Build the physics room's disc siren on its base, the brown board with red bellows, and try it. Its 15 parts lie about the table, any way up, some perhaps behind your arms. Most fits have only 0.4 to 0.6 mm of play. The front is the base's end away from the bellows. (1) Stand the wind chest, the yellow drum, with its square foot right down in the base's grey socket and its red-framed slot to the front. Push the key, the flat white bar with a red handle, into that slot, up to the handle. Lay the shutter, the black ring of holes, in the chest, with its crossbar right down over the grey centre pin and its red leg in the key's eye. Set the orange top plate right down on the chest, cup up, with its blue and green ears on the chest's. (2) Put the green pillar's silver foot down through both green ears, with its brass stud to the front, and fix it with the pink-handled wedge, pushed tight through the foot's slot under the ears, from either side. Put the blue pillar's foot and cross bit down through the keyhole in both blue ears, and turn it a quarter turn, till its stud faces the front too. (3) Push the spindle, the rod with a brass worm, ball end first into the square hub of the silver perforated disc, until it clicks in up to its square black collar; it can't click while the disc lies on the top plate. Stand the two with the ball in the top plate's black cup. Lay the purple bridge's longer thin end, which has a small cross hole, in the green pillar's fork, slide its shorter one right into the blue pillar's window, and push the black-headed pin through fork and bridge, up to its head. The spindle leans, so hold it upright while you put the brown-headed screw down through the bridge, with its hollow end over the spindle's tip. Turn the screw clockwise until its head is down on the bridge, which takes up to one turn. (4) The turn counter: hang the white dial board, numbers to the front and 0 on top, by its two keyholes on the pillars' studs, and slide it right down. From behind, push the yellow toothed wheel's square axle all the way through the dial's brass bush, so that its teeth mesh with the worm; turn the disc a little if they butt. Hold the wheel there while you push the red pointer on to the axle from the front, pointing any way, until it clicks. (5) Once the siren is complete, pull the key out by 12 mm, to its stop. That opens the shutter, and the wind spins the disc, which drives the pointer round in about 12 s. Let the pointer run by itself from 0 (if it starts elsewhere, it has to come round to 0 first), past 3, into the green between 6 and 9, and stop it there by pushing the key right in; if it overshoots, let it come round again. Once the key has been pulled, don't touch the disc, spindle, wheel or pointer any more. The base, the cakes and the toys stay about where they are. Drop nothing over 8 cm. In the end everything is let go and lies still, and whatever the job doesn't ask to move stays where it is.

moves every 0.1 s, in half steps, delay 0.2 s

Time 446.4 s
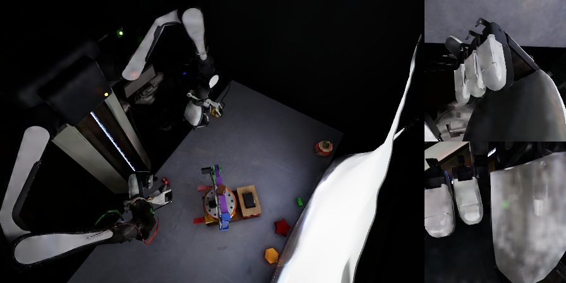C561 R449727328551570550570499429031 L496723409522584550443552437034

L524496514504510491500
L521498509504510493500
L519498508504508493500
L517498506502508492500
L517498506501506494500
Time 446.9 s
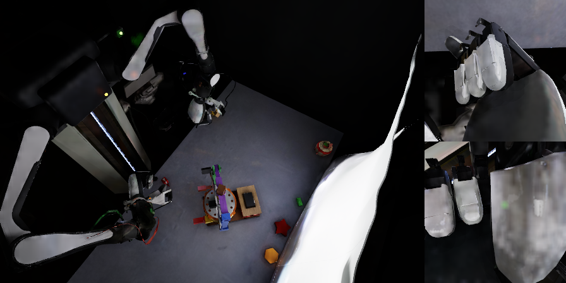C561 R449727328551570550570499429031 L500722412531581550441558443034

L517498508503504495500
L515498507503506495500
L509498504
L506498501
L504500501
